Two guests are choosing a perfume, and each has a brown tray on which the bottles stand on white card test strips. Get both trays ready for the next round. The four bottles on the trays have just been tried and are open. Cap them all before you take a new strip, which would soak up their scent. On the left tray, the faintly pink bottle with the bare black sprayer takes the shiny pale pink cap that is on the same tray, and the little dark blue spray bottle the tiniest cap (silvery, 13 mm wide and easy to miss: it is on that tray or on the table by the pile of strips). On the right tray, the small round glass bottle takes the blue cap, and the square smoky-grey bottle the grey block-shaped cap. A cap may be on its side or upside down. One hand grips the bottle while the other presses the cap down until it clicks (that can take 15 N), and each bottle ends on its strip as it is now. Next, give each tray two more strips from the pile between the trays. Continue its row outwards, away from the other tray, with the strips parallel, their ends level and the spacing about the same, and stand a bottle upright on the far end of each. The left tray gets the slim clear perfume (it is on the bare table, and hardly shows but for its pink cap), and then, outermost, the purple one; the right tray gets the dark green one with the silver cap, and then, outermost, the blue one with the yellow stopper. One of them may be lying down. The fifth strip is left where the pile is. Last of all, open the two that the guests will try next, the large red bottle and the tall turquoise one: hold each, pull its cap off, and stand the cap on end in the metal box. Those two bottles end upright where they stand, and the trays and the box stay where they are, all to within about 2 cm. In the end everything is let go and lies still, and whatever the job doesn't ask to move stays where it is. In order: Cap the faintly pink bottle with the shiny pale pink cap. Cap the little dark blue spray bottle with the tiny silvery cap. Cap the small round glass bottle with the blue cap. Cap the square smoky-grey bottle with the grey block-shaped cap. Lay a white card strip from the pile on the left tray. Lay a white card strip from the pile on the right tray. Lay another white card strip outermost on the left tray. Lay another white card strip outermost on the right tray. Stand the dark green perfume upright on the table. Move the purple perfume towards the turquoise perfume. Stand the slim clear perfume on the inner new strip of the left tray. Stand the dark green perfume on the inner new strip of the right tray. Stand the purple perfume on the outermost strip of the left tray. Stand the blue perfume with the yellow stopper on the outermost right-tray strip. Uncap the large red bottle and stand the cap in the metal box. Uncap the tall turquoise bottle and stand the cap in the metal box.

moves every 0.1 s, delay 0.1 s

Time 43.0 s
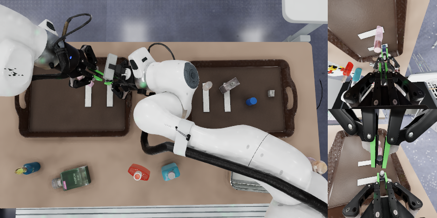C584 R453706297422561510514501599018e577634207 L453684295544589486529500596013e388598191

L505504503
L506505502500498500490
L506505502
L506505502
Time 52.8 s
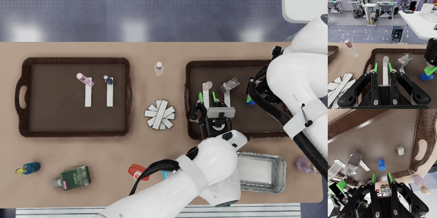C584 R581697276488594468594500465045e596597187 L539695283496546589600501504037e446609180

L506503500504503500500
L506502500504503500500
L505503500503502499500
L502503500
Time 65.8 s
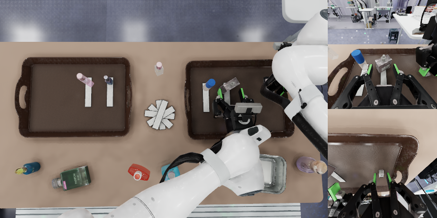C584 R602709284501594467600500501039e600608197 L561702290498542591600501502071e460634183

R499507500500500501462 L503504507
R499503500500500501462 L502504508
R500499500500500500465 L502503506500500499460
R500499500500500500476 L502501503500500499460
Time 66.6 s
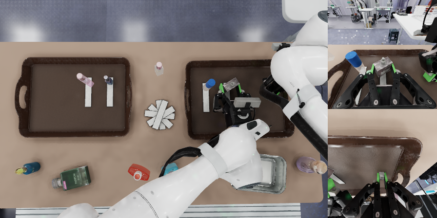C584 R602711284500594467600500501018e600608197 L561703293498542591600501502055e461638184

R500496500 L501500500500500500460
R500492500
R494483501500498500490
R488478501499496500490
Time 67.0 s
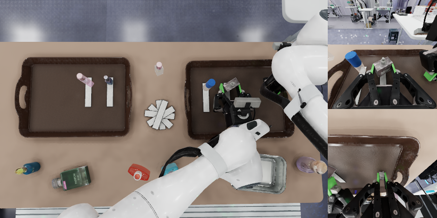C584 R602708285500594467600500502018e599608197 L561703293498542591600501502055e461638184

R480477502499493500490
R476480504500491500490
R476482504500491499490
R476481503500492499490
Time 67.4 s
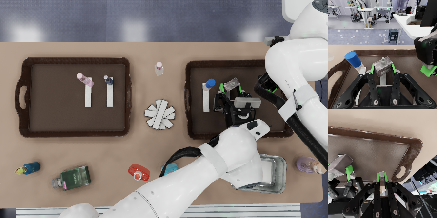C584 R592699286504594467599500513018e596607196 L562703293498542591600501502055e461638184

R477481504500492500490
R477482505500491500490
R477483505499491499490
R475482505500491499490
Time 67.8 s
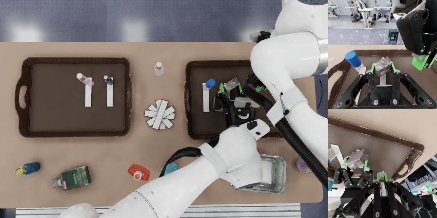C584 R581691287509594468597500526018e592608196 L562703293498542591600501502055e461638184

R475482505500491500490
R478483504500492500490
R487491503499495500490
R488498504500495500490
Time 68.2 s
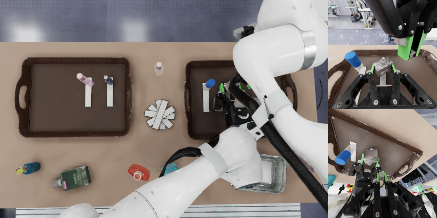C584 R572684289512594469593500537018e588611198 L562703293498542591600501502055e461638184

R487500504500494500490
R484499503500494499490
R487499502500496499490
R494500502
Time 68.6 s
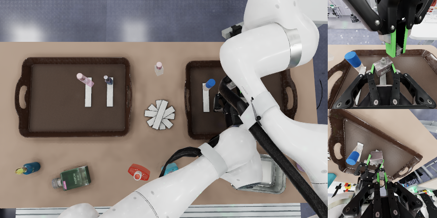C584 R566684290515594470590500543018e585614199 L562703293498542591600501502055e461638184

R496500502500498500490
R494501502500497500490
R493503502500497500490
R494503501500497500490
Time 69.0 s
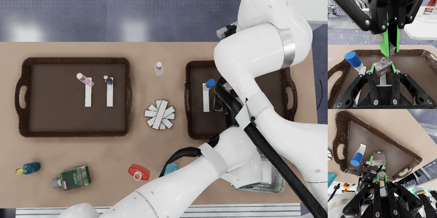C584 R564685290515594470589500546018e584615200 L562703293498542591600501502055e461638184

R494502502500497500490
R494501502
R497501501
hold
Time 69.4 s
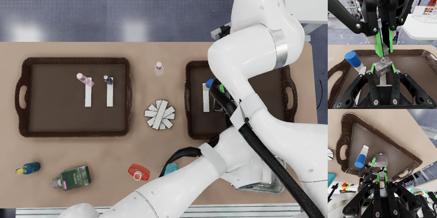C584 R562685291516594471587501549018e583616200 L562703293498542591600501502055e461638184

hold
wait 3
R500505500
R500510500
R500514501
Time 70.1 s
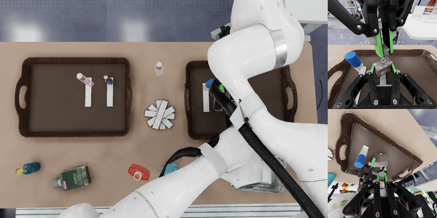C584 R562687290516594470587501549018e583616200 L562703293498542591600501502055e461638184

R500514501
R500512501
R500510501
R500506501
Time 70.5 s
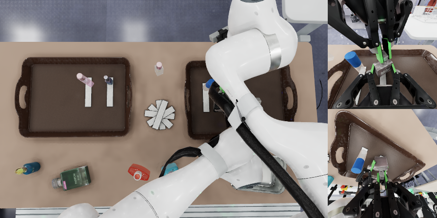C584 R562691291516594470587500549018e583617200 L562703293498542591600501502055e461638184

R500505501
R500506501
R500508501
R500508501
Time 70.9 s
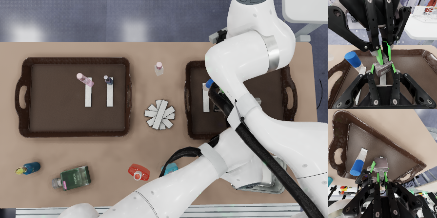C584 R562692291516594470587500549018e583617200 L562703293498542591600501502055e461638184

R500509501
R500510501
R500510501
R500510501
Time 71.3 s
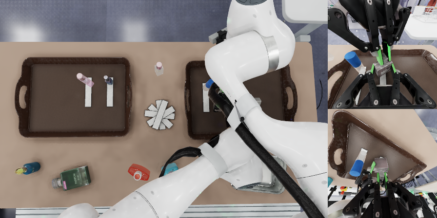C584 R562693291516594471587500549018e583616200 L562703293498542591600501502055e461638184

R500510501
R500510501
R500510501
R500510501
R500510501
R500510501
R500510501
R500510501
R500510500
R500510500
R500510500
R500510501
R500510501
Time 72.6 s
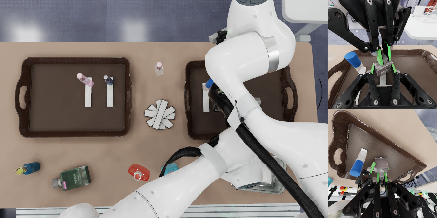C584 R562693291516594471587500549018e583616200 L562703293498541591600501502055e461638184

R500505500499500500514 L500500500500500500520
R500500500499500500514 L500500499500500500520
R500501500499500500514 L500500499500500500520
R500499501500500500506 L500500500500500500513
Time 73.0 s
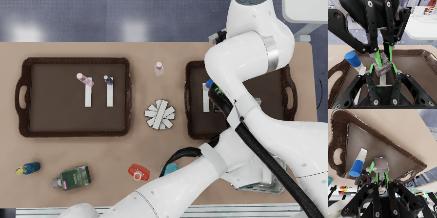C584 R562693290516594470587500549032e583617200 L562703293498541591600500502071e461638183

hold
hold
R500486500 L500497494
R500471500501501500500 L500493489
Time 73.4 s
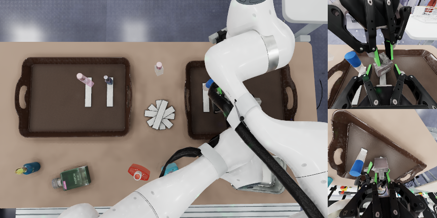C584 R562692290516594470587500549032e583616200 L562703293498542591600500502075e461637183

R500468500 L500492488
R499480497503506502506 L498490484
R497492496505510503506 L497489478
R498496496504506503505 L486488480495502500463
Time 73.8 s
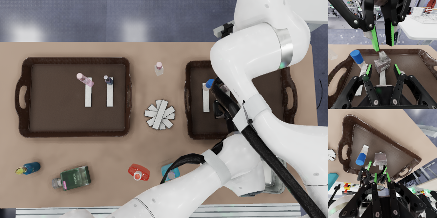C584 R562682290512596473591500542038e584613198 L562699286499542591600500501075e458629182

R500498497 L476491488491504501463
R498504501 L467497499488506500466
R499504502 L468499500488506500476
L471499496488506501486
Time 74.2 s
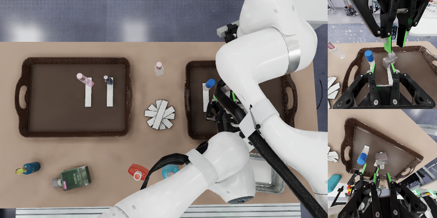C584 R561681290511596474591500541038e585610196 L551696283505554584600500494043e449614182

L472497495488506501500
L471497497488506501500
L470498497489506502500
L471499497489505502500
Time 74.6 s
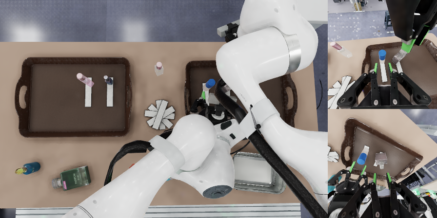C584 R562681290511596474591500541038e585610196 L538695283510567574599501486038e438604183

L471498496488505502500
L471499497488506502500
L471500497488506502500
R499497498504506501500 L471502497489506502500
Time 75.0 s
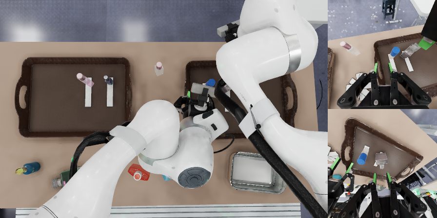C584 R561681290511596474591500541038e586607194 L526694282513578561598501478038e428598183

R497494495508513503500 L472501496489506502500
R497491490509514504500 L472502497489506502500
R498492490508513503500 L474504497489506502500
R498498495505508501500 L485503498493503502500
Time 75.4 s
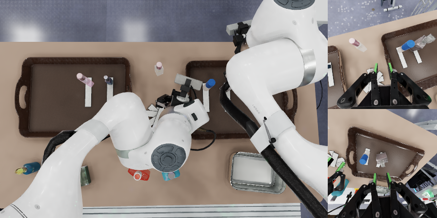C584 R560678288503599484598501522038e588599187 L514696281514587547595501470038e421595183

R498499496505506501500 L490506498495502501500
R498497497505507500500 L492508497496502502500
R499495495505507501500 L488510500496503501500
R499496495504506500500 L491508501497502500500
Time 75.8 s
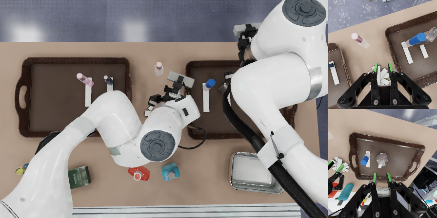C584 R560676286501600491599500512038e589594181 L508699280513590542595502467038e418595184

R499499498502503500500 L498504499
R499499498502503500500 L498503500498501500500
R499498498504504500500 L497503500498501500500
R500497496504505500500 L495505501497501500500
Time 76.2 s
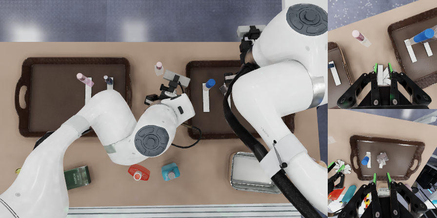C584 R559676286500600495600500506038e590592178 L507701280513591539594501466038e416595185

R499496495504505500500 L496505500497502500500
R499497498504505500500 L496505500498502501500
R500499498503503500500 L497503501
R500499497
